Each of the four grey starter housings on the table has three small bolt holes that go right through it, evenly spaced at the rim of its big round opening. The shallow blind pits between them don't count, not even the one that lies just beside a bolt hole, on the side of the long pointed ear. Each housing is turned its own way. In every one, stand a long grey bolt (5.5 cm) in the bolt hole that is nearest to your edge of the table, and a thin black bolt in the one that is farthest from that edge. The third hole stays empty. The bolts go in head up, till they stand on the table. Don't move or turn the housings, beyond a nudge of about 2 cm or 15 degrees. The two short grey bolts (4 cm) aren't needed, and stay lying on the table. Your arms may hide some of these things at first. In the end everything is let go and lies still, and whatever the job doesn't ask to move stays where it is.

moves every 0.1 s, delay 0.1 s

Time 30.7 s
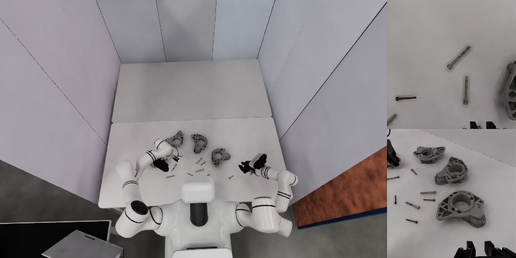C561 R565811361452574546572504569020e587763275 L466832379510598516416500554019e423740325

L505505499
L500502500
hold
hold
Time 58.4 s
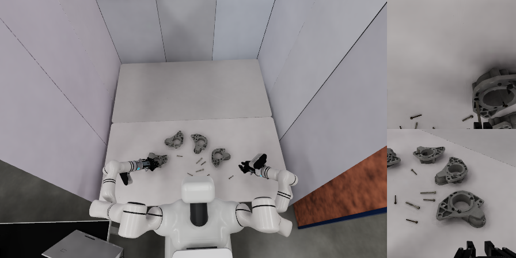C561 R565811361452574546572504569020e587763275 L440824368558574535447501585008e400751288

L501499501
L501499501
hold
hold
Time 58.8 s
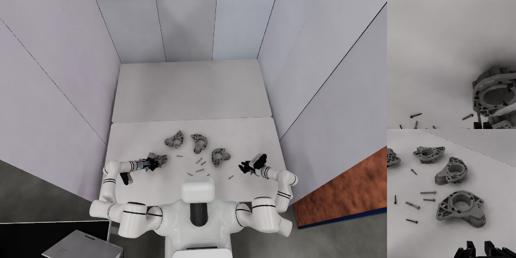C561 R565811361452574546572504569020e587763275 L440823369558573536447501585008e400751288

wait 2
L499501500
L498502500
L499502500
L500502500
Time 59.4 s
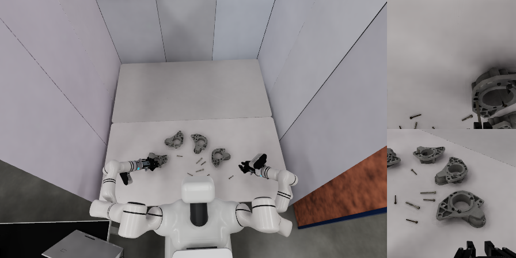C561 R565811361452574546572504569020e587763275 L440824369558574535447501585008e400751288

hold
L501501500
L501502501
L500502501
